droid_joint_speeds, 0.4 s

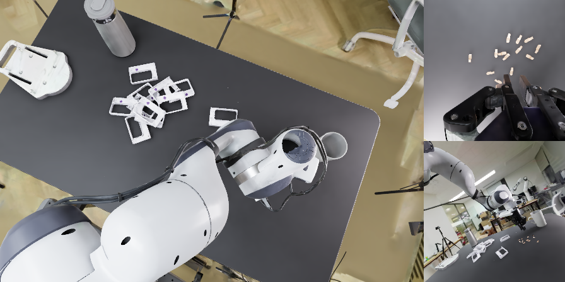R joints -14 33 -12 -109 9 142 9, 572 -277 85, 1 -3 -100, 65 76 -2, 20. Camera 400 -163 964, 18 9 -98, 47 -88 0

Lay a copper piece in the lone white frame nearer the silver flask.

[-0.01, 0.08, 0.01, 0.10, 0.01, -0.01, 0.04, 0.77]
